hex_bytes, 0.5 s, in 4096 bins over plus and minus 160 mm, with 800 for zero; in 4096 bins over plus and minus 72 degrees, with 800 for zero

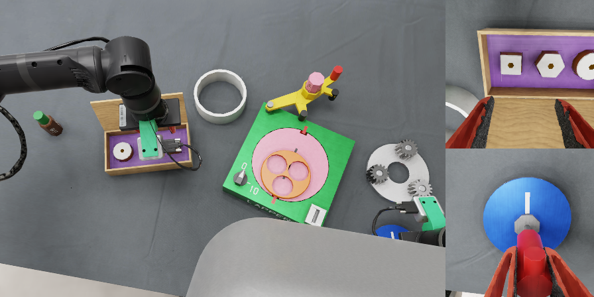R 360 706 27, 0 100 0, 100 0 3, 22. L -130 664 262, 1 100 -1, -99 0 -11, 49. Camera 787, 0 95 32, 100 0 0

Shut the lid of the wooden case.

7E97F57F8800800800E4E4009466D37FE7FF8007D4
